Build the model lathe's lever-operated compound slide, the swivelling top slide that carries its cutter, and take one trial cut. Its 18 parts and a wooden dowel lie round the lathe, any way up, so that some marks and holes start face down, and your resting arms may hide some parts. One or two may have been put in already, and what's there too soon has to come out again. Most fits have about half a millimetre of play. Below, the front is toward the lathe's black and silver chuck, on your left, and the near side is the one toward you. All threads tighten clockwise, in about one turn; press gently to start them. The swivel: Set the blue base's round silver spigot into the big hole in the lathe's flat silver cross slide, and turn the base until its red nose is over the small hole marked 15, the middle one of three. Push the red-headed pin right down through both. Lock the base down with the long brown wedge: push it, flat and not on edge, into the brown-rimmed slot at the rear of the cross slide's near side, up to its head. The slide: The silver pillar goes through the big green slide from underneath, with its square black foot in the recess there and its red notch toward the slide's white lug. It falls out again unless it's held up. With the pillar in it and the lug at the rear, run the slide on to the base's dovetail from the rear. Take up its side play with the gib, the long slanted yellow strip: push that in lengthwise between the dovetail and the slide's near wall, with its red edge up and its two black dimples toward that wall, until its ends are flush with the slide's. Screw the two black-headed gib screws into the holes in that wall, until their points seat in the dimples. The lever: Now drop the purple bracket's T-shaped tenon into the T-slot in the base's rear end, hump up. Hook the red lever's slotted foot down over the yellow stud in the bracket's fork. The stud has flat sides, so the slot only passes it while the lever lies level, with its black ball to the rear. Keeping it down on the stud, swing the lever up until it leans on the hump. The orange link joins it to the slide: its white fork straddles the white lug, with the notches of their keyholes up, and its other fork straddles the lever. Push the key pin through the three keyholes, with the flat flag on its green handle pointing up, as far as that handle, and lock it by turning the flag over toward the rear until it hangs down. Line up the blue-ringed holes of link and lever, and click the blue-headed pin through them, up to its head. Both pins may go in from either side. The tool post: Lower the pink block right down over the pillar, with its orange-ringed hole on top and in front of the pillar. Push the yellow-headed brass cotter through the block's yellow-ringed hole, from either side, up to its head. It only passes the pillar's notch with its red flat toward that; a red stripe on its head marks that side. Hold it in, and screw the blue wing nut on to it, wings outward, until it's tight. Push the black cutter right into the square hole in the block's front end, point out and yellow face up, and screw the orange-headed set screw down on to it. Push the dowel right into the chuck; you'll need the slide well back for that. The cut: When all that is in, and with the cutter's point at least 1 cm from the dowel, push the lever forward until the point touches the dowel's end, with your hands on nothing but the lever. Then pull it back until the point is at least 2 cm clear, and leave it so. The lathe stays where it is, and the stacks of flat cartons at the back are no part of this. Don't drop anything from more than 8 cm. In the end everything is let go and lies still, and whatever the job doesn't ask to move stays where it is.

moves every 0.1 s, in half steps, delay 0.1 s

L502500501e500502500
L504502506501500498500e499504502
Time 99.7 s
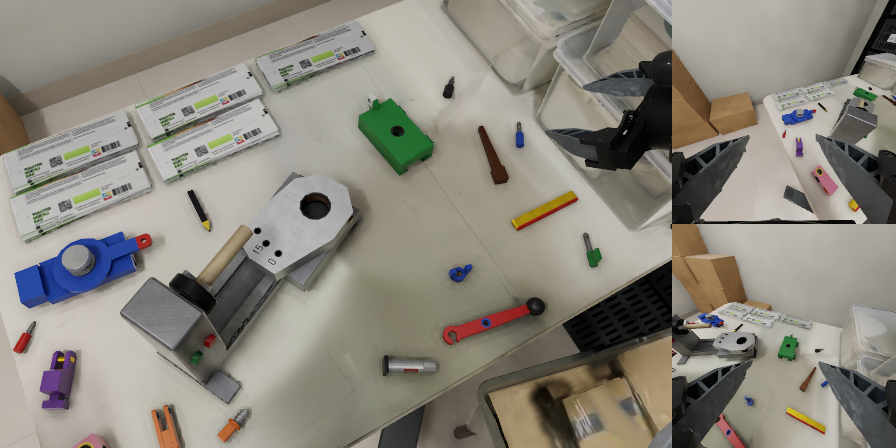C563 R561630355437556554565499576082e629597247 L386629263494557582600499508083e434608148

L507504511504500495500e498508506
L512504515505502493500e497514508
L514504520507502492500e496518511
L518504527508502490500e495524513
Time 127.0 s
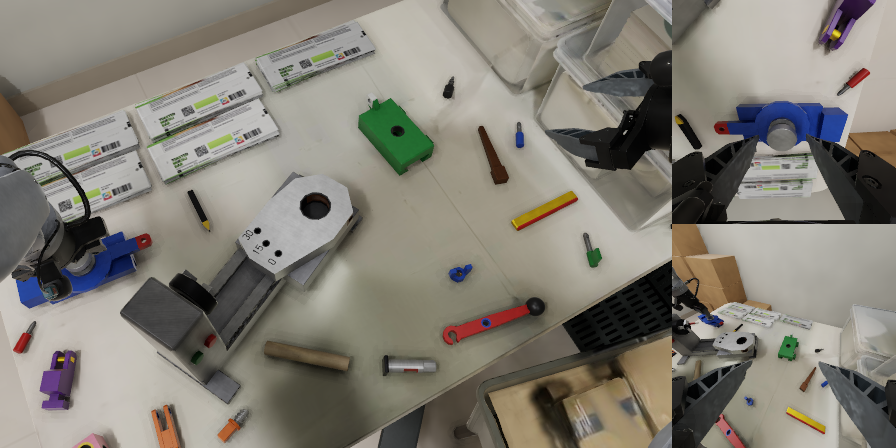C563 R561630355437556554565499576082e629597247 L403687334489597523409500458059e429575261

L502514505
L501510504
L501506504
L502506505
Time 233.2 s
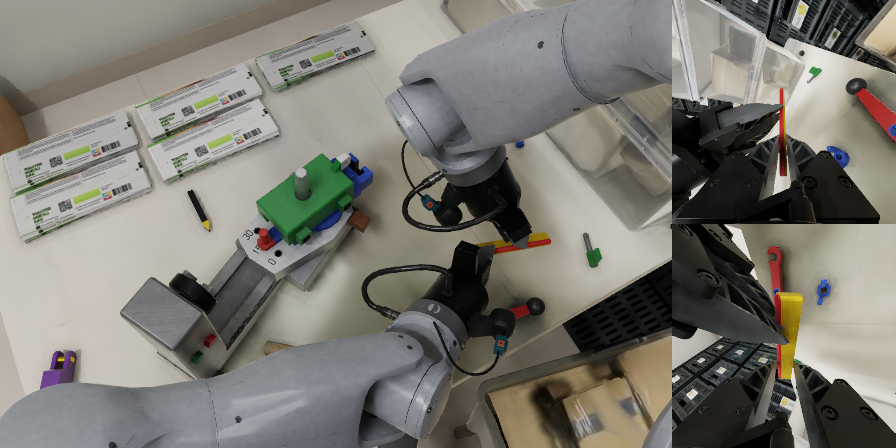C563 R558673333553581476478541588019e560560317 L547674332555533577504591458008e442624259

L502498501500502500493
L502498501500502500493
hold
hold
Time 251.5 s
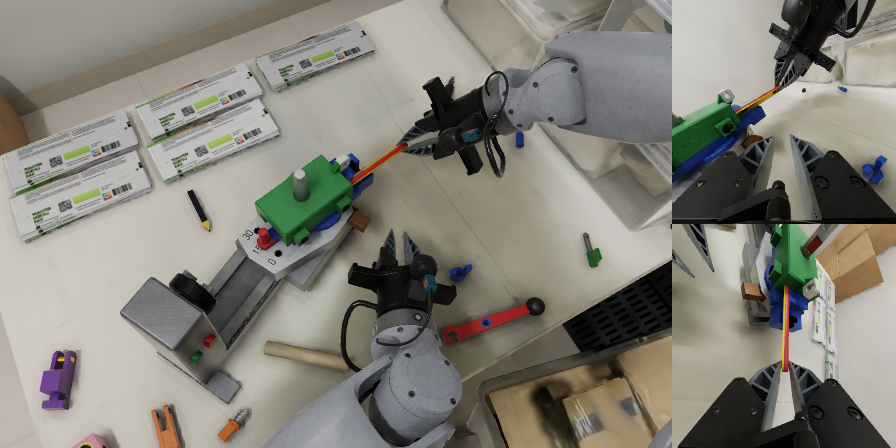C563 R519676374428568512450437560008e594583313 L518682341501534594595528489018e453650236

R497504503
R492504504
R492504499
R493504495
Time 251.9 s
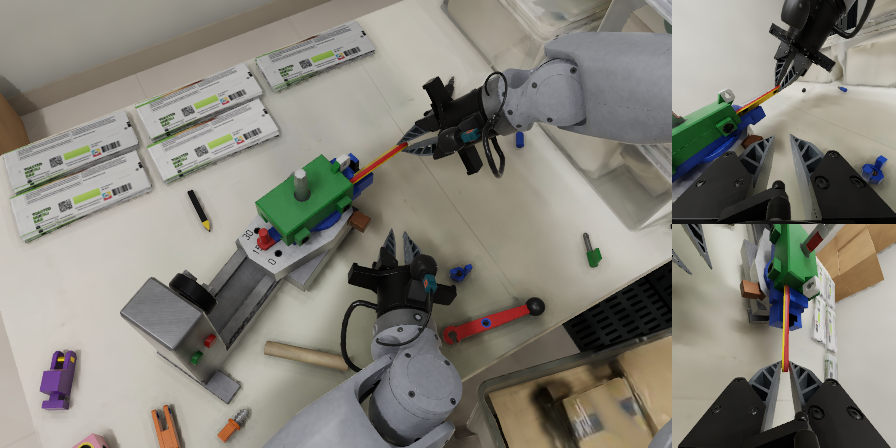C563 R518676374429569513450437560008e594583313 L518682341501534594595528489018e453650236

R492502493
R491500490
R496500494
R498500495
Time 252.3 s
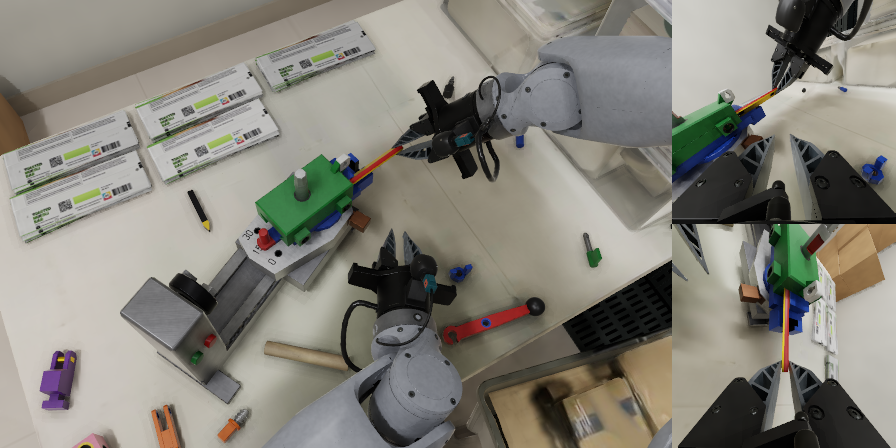C563 R517677373429569513451437560008e594583313 L518682341501534594595528489018e453650236

R498500495
R494500494
R494500494
R495500496
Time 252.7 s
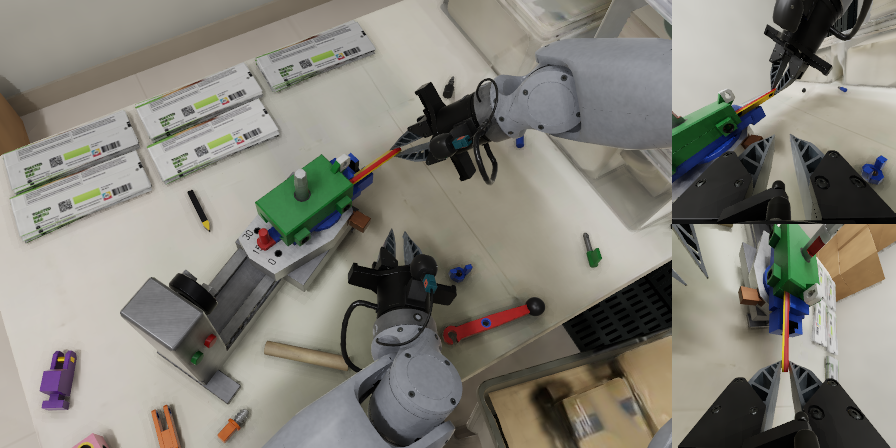C563 R516676372429569514451437560008e594583312 L518682341501534594595528489018e453650236

R497500497
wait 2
R486500491499498502493
R477500486499496502493
R474500483
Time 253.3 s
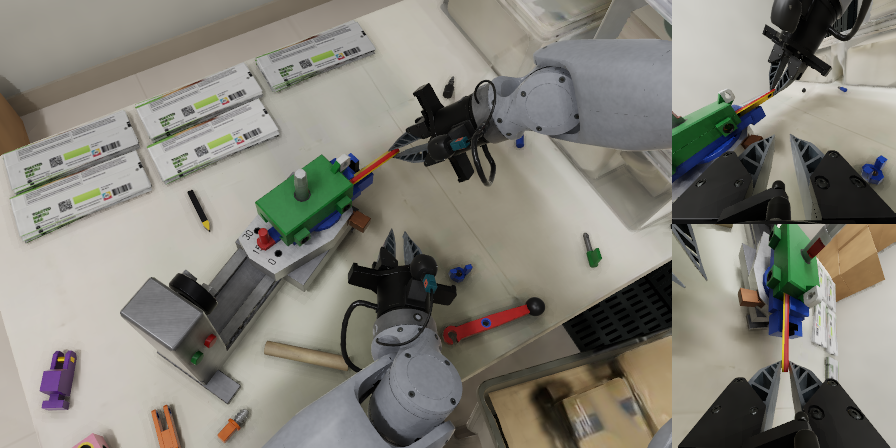C563 R515676371429569513451437560008e594583312 L518682341501534594595528489018e453650236

R482500485
R483500488500496500493
R483500488
R485500488
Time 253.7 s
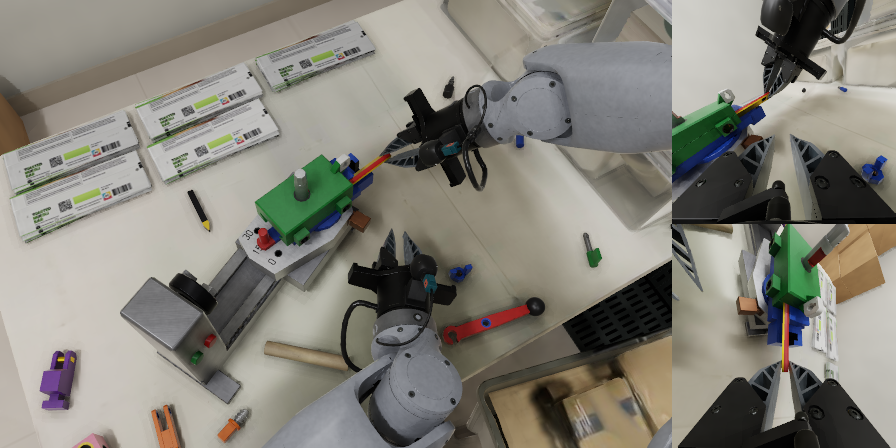C563 R512676369428569512450437559008e593582313 L518682341501534594595528489018e453650236

R490500492500498500493
R489500494
R488500492500496500493
R488500492
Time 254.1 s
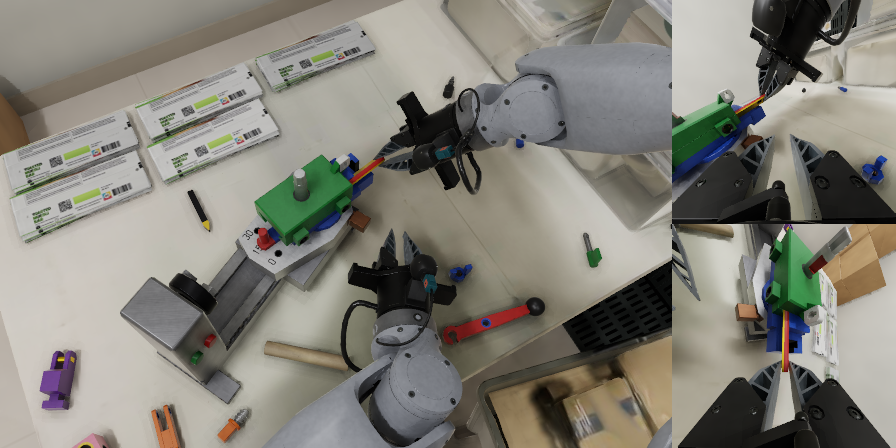C563 R509676367428569511449437559008e592582313 L518682341501534594595528489018e453650236

R493500495
R495500496
hold
hold
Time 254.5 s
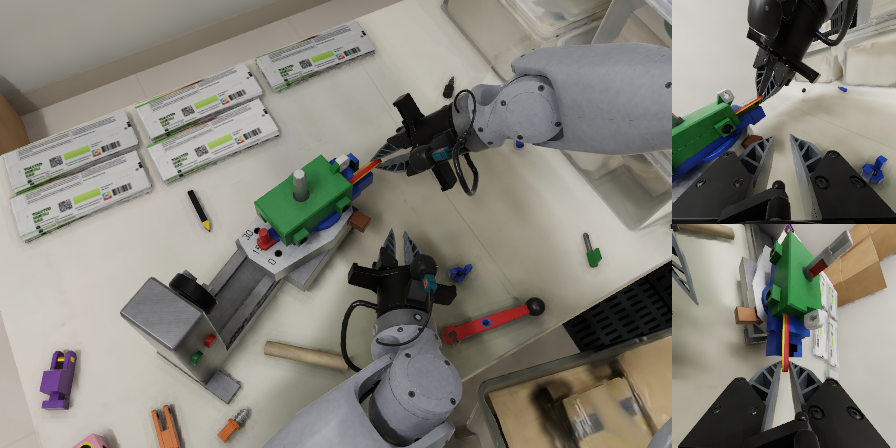C563 R508676367428569511448437558008e592582314 L518682341501534594595528489018e453650236

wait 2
R500500500500500500514
R501500503500500500509
R501500503500500500506
R503502503
R521494512
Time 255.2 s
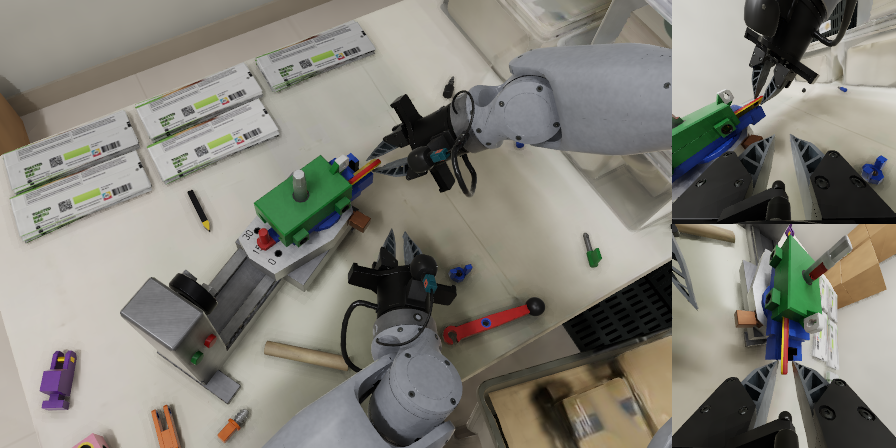C563 R508676366428568510448437558017e592582313 L518682341501534594595528489018e453650236

R538486518
R533488520
R526494516505494498500
R526494511510482495500
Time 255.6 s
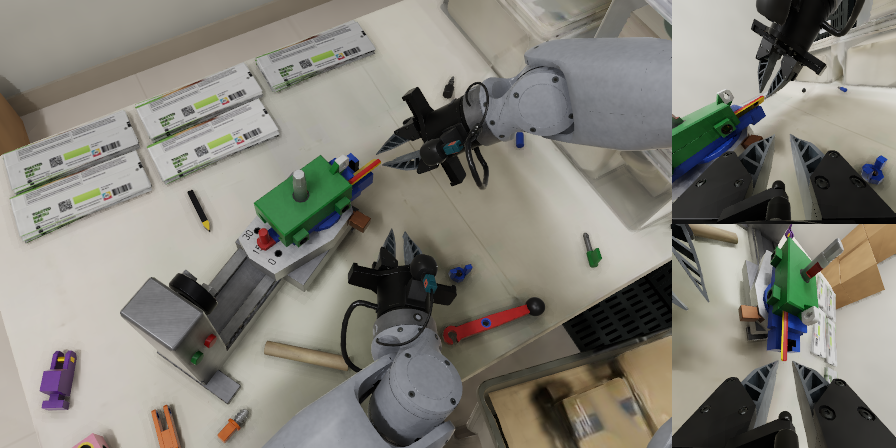C563 R512674367427568509447437557017e594582313 L518682341501534594595528489018e453650236

R523496514515478493500
R514496513517474493500
R511498510517470493500
R511500510517472493500
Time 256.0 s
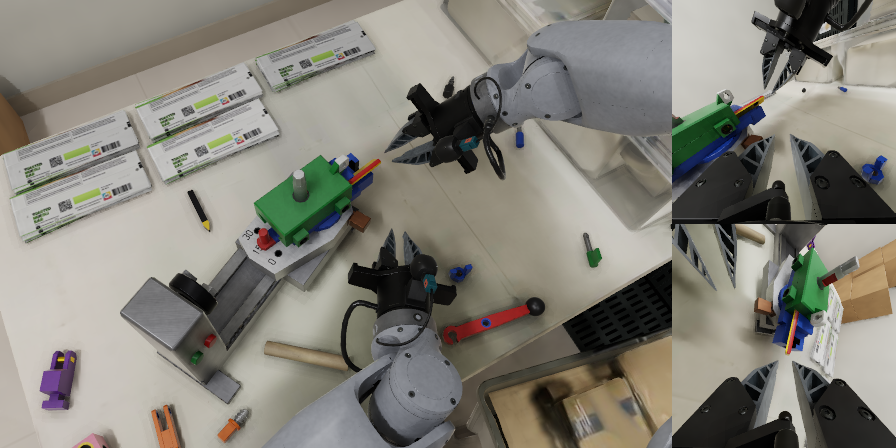C563 R515673368429571502435434539017e592581313 L518682341501534594595528489018e453650236

R509500510517472493500
R507498509517472493500
R507498509517472493489
R507500509517470493489
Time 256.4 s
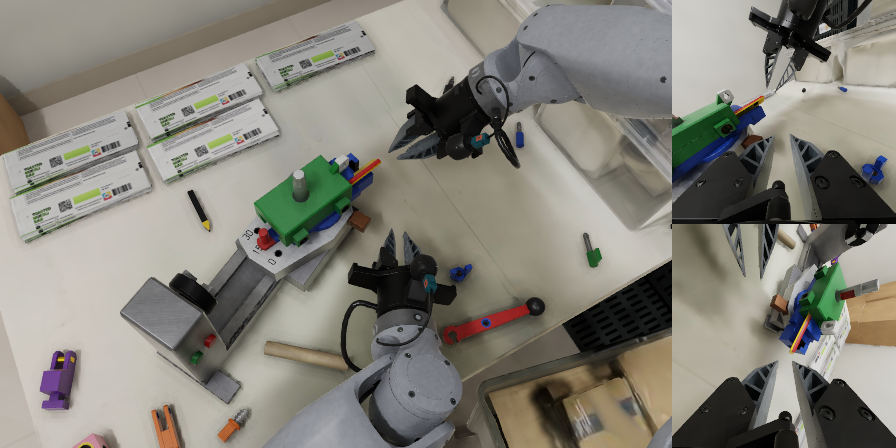C563 R516673368433574495426434514013e589581315 L518682341501534594595528489018e453650236

R507500509517470493495
R507502509517472493500
R505504510517472495500
R503506510517472495505
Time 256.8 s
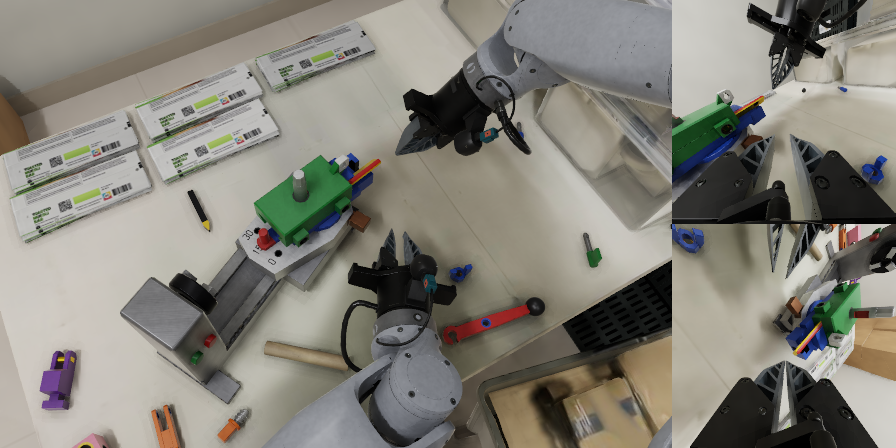C563 R517673369438578490423438488000e586582316 L518682341501534594595528489018e453650236

R500506506517472493505
R498504506515470493500
R498504506517470495500e466486512
R498506506517470493500e464482511
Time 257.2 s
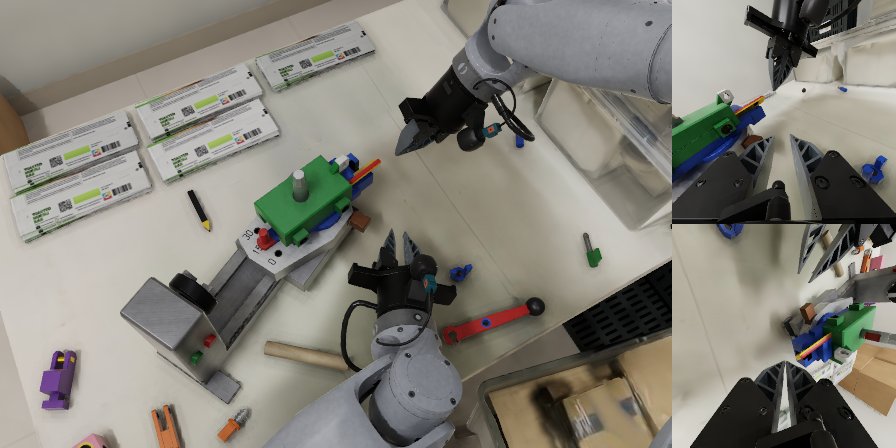C563 R517674369444582486426443464000e582582318 L518682341501534594595528489018e453650236

R504506508518470490500
R497500509519470494500
R498500506515476495500
R495500502512482496500
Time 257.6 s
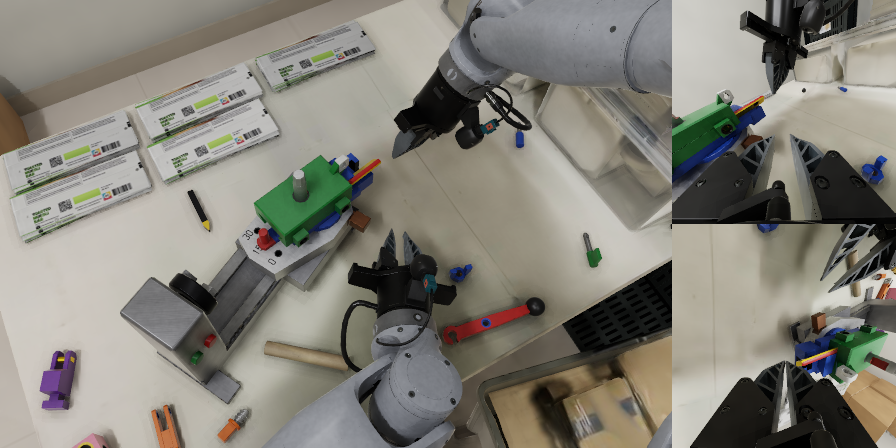C563 R516676369452586484434453442000e576580319 L518682341501534594595528489018e453650236

R494500500511484498500e478480503
R496500499505490498500e480482502
R501498503
R502498505
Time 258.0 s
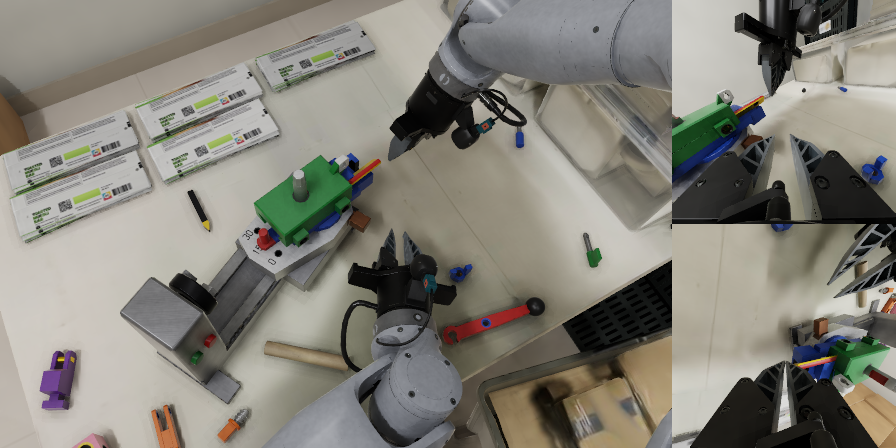C563 R515676368455588484439457433000e573577320 L518682341501534594595528489018e453650236

R506498508
R506498508
R504498506
R504498506
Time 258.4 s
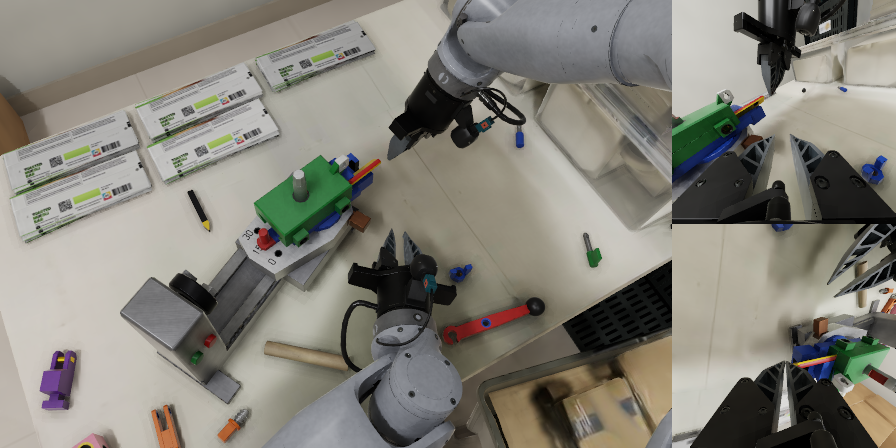C563 R515676368455588484439457433000e573577320 L518682341501534594595528489018e453650236

R504498506
R504500506
R504498506
R504498506
R504498506
R504500506
R504500506
R505500504
R505500504
R493500495
R482500485
R474498476
R472496477
R472496477
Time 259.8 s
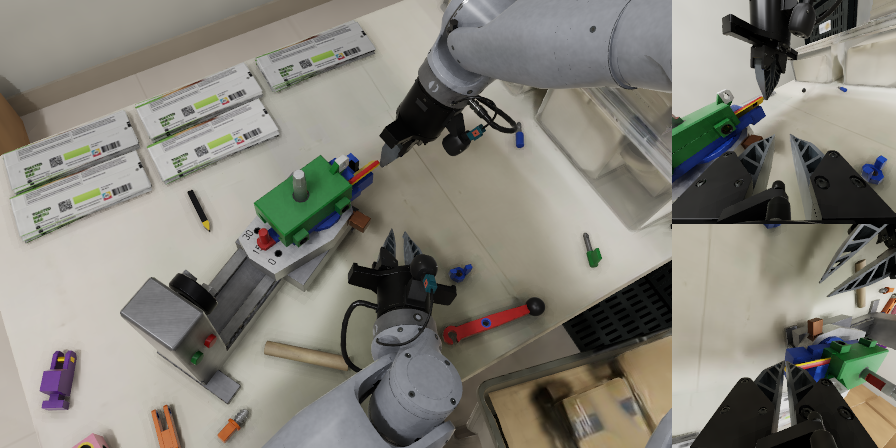C563 R511676365456588484439458433000e573576320 L518682341501534594595528489018e453650236

R472496477
R472496477e490480499
R471496479e485480499
R473498480
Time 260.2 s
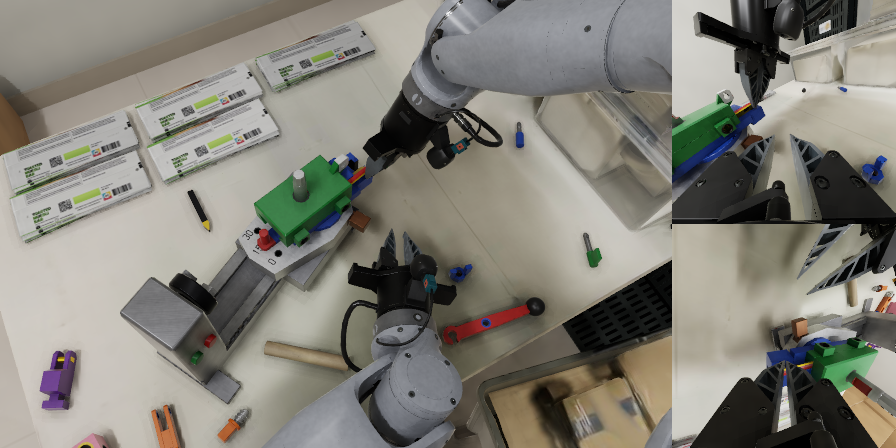C563 R506676360456588484439457434000e572574319 L518682341501533594595528489018e453650236

R471498479
R478498484
R484496490
R487496494
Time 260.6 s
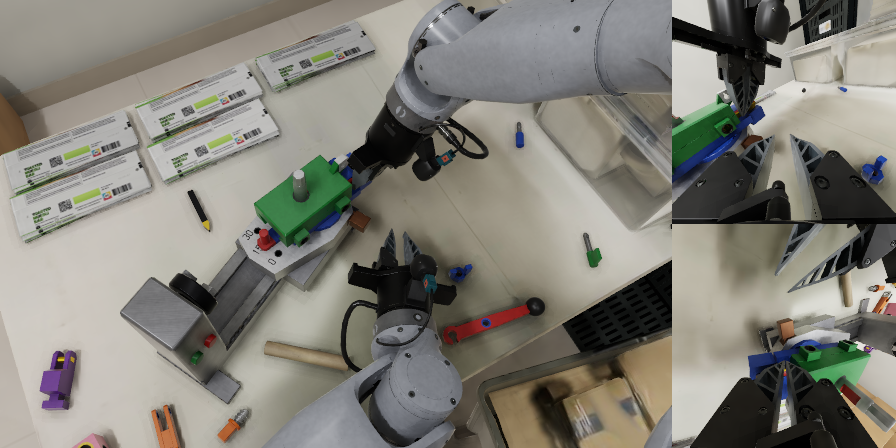C563 R501676356456588484439457433000e571572319 L518682341501533594595528489018e453650236

R487496495
R500492506
R514490515
R516488520
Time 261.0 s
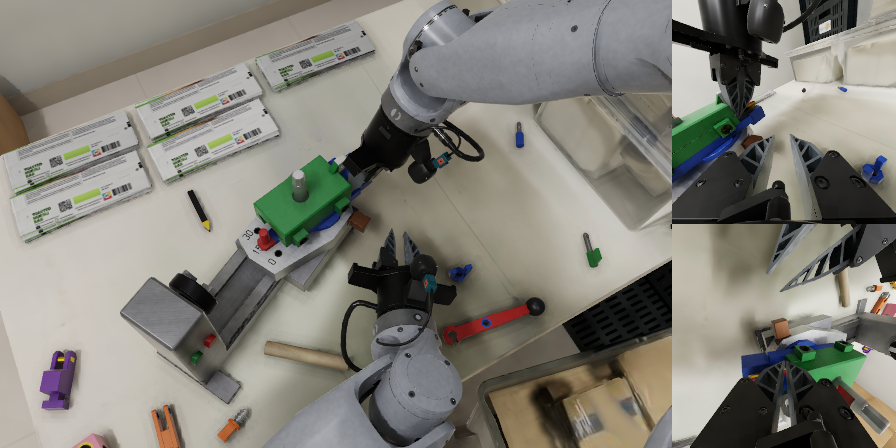C563 R500676355456588484439457433000e570572319 L518682341501533594595528489018e453650236

R513494517e497488497
R512494515e494486498
R512494515
R510494514
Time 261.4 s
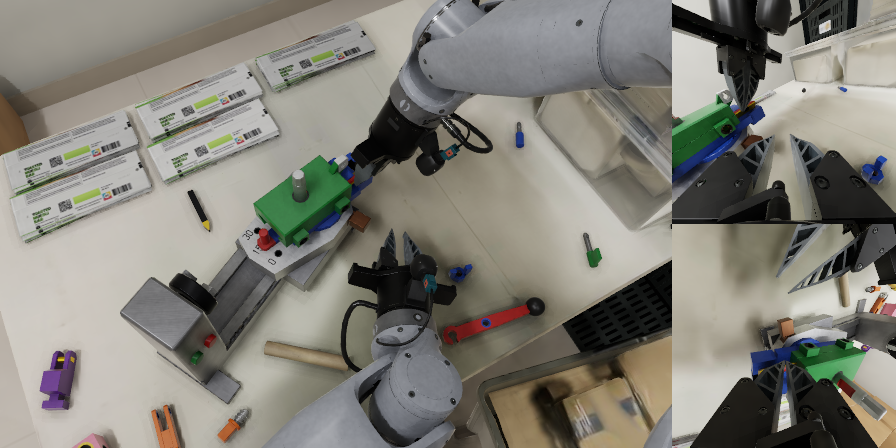C563 R503674357455588484439457433000e570570319 L518682341501533594595528489018e453650236

R511496512
R511494512
R512494515
R512496513
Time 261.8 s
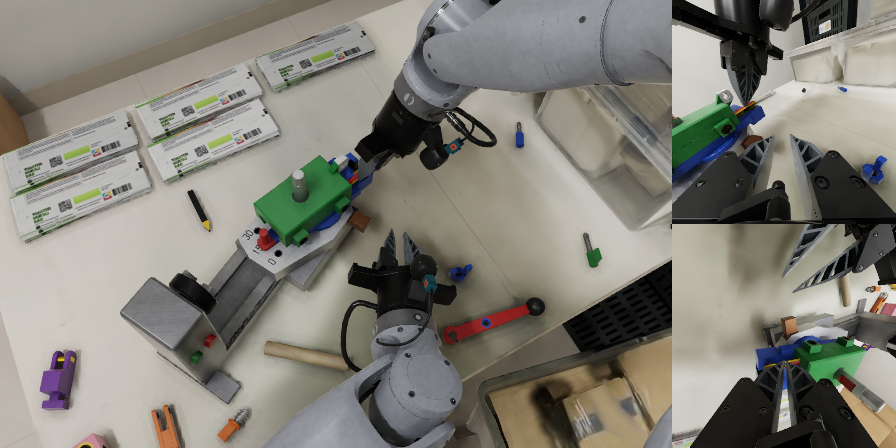C563 R504673358455588484439457433000e570570319 L518682341501533594595528489018e453650236

R509498510
R506498506e496492499
R504498506
R502498505
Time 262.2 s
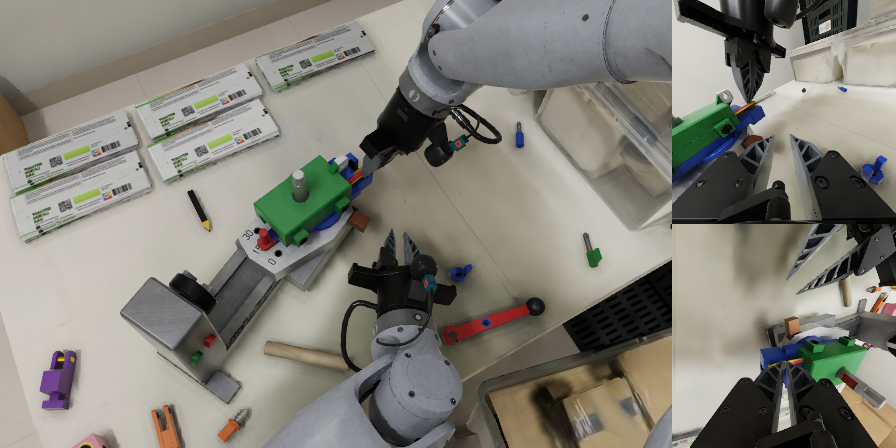C563 R505673359456588484439457433000e571570319 L518682341501533594595528489018e453650236

R501498504
R501500504
R501500504
R501500504
R501500504
R501500504
R502500505
R502500505
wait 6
R492506493
R484512486
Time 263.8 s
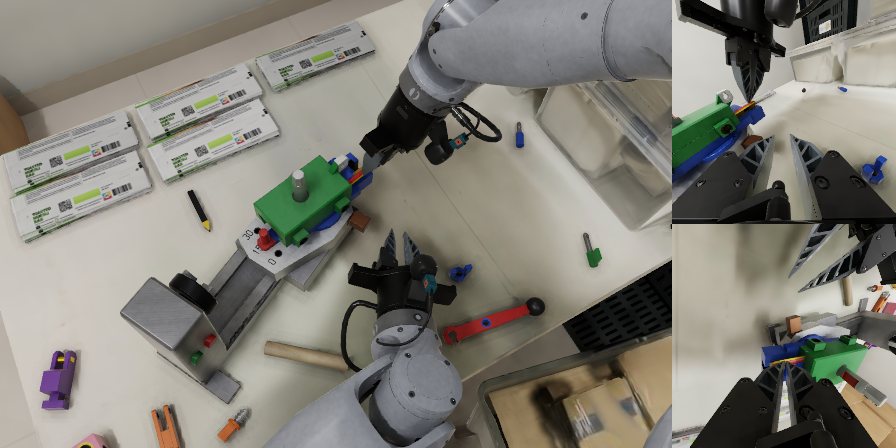C563 R505673360455588485439458433000e570569319 L518682341501533594595528489018e453650236

R478516479
R476514479
R476512479
R476510483
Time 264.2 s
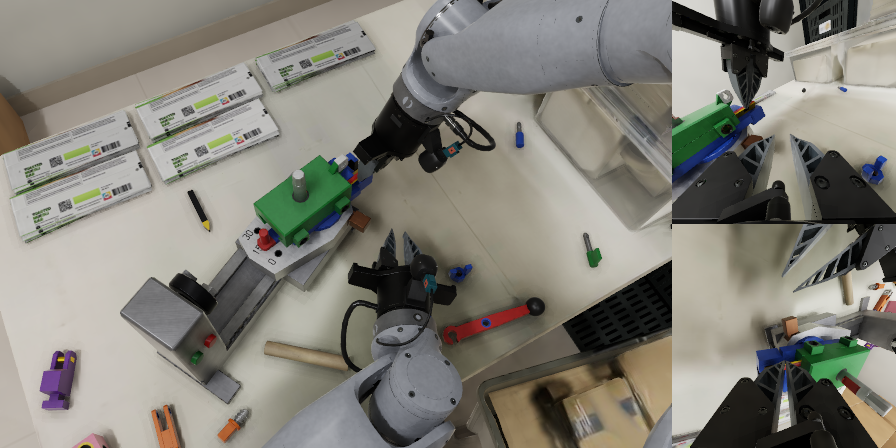C563 R503675358456588485438458434000e569569319 L518682341501533594595528489018e453650236

R482500490
R484496492
R484496490
R484496492
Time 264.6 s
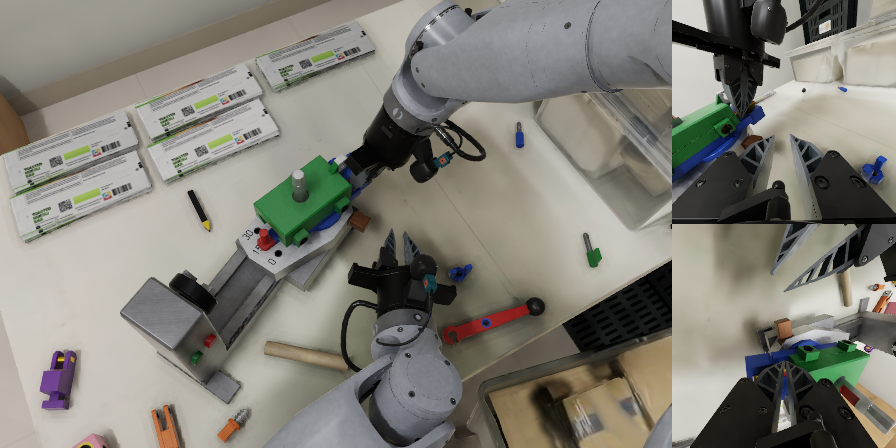C563 R501677355456588484438458434000e568570319 L518682341501534594595528489018e453650236

R499490504
R508486513
R513486517
R510490514
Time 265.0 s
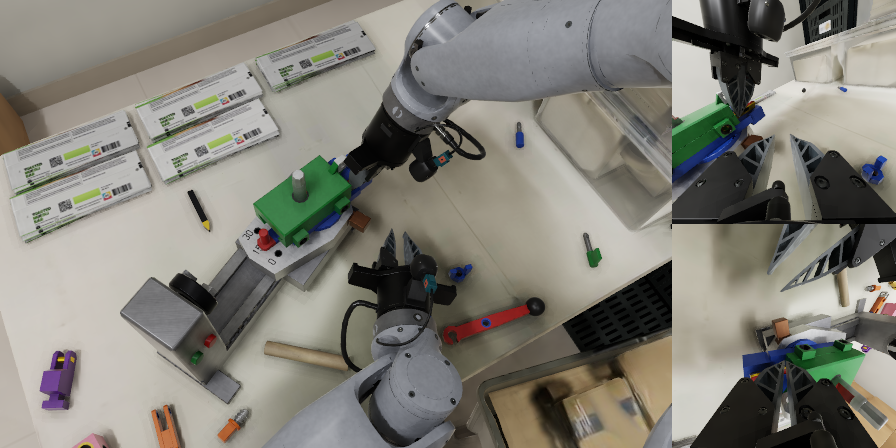C563 R501675355456588484439457433000e568570319 L518682341501533594595528489018e453650236

R510492514
R510492514
R510492514
R509492512e494492498
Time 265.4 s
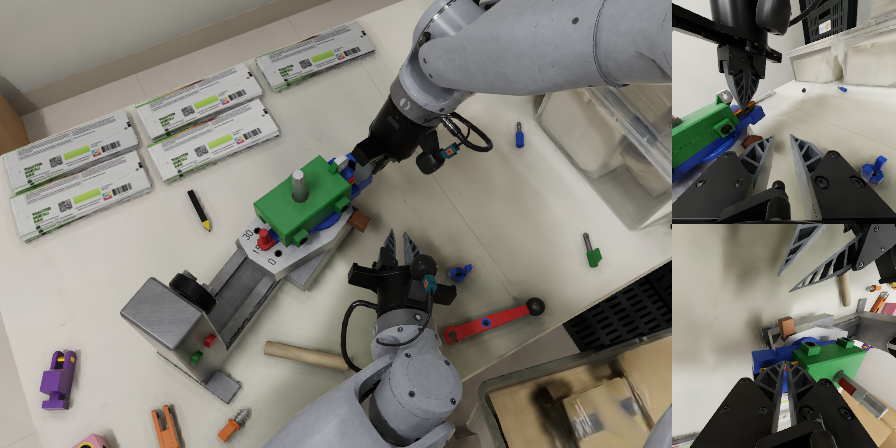C563 R503674357455588484439457433000e569569319 L518682341501533594595528489018e453650236

R509494510e492490497
R507494509
R506492508
R504494506
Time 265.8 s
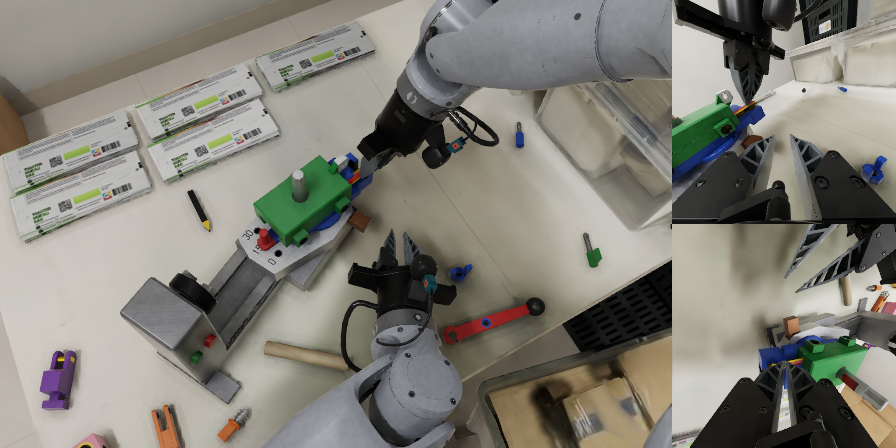C563 R504673359455588484439457434000e568568319 L518682341501533594595528489018e453650236

R503498503
hold
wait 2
R493504495
R487510489
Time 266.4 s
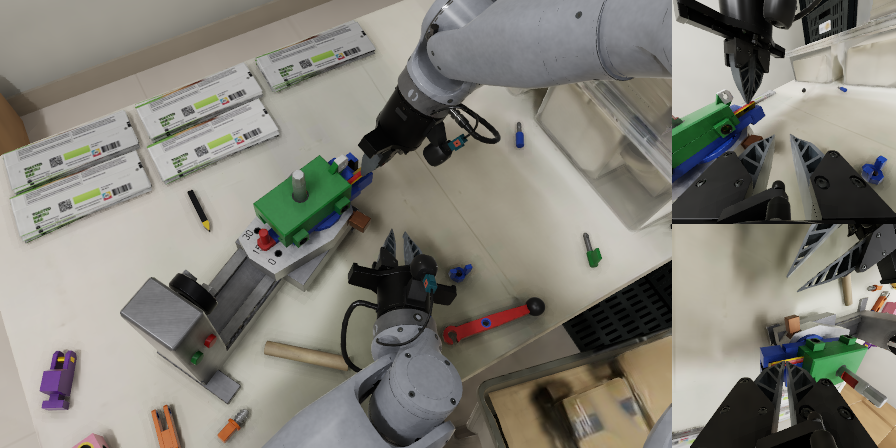C563 R505673360455588485439457433000e568568319 L518682341501533594595528489018e453650236

R481514483
R478516479
R477512481
R476510483
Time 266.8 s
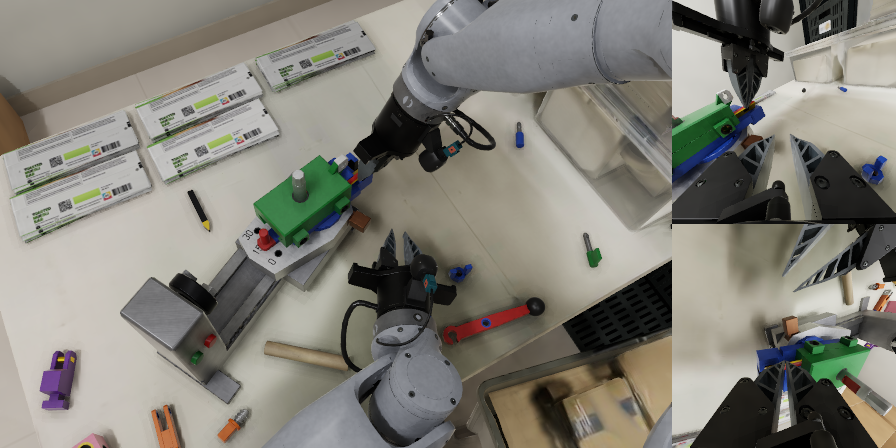C563 R503675358456589485438458434000e568568319 L518682341501533594595528489018e453650236

R479502486
R482498490
R482496490
R482496490
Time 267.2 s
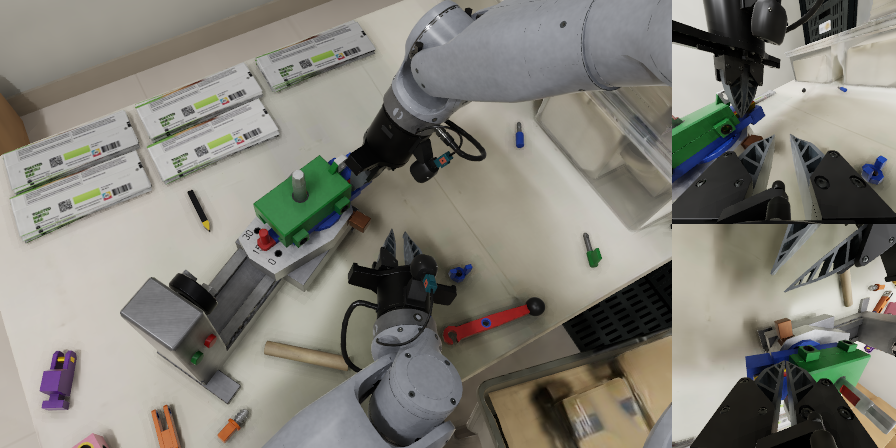C563 R501677355456589484438458434000e567569319 L518682341501533594595528489018e453650236

R497490503
R510486514
R514486520
R509492516
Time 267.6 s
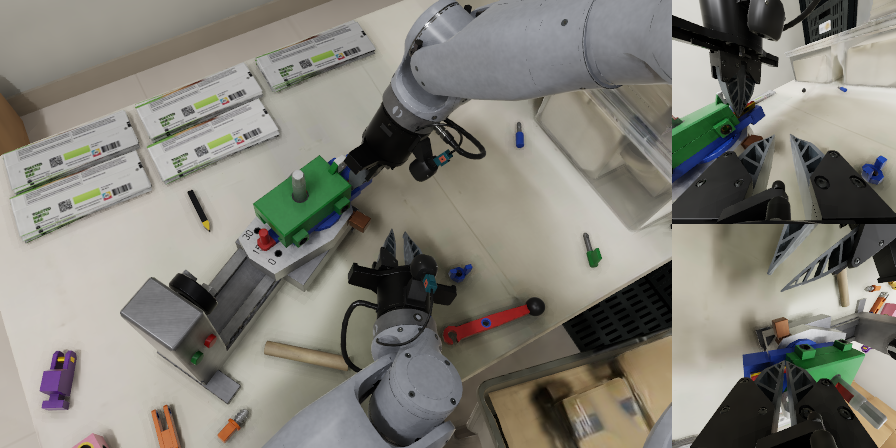C563 R501675356456588484439457433000e567568319 L518682341501533594595528489018e453650236

R508494513
R508492513
R510492514
R509492512
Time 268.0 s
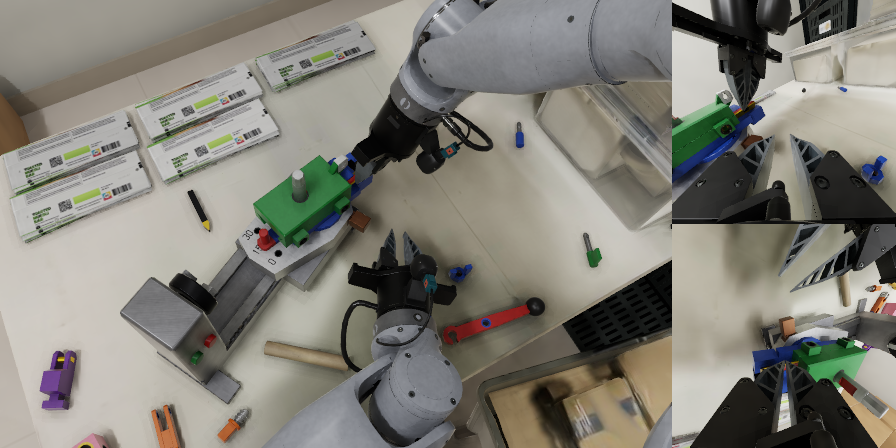C563 R503674358456588484439457433000e568569319 L518682341501533594595528489018e453650236

R507494509
R507496509
R507496509
R506496506
